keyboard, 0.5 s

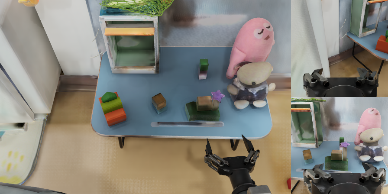R 181 744 344, -8 31 95, 100 0 8, 97. L -541 715 418, 45 53 72, 84 1 -54, 88. Camera 870, -5 84 55, 100 6 0

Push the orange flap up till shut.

R> a58 f4 w7 k2 q3 x6 L> d52 r6 w28 i3 q1 l2 x17
